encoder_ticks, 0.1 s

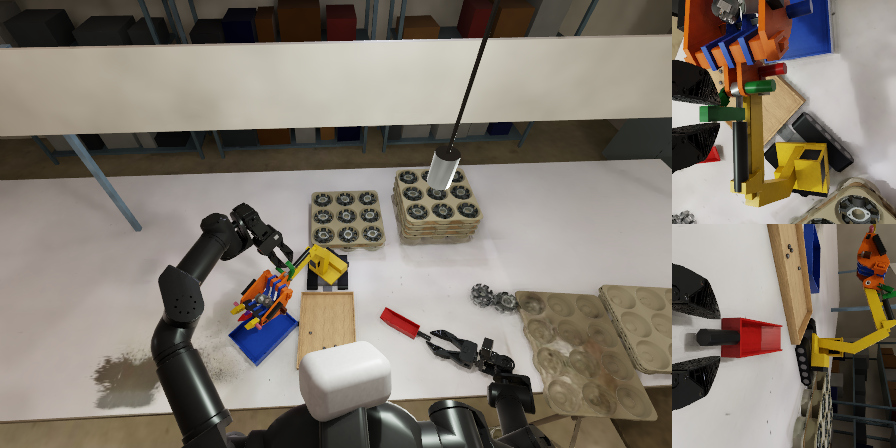R joints 4 -44 6 -55 -39 -33 72, 387 -364 30, 55 79 -25, 82 -57 0, 38. L joints -114 31 -122 -54 -140 34 77, 567 155 312, -3 -36 -93, 66 -71 25, 16. Camera -57 16 1258, 64 -3 -77, -5 -100 0
2091,1553,2116,1425,1602,1671,2862,38,753,2405,656,1433,457,2435,2922,16

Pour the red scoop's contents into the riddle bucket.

2091,1553,2116,1425,1602,1671,2862,38,737,2415,647,1407,454,2402,2910,0
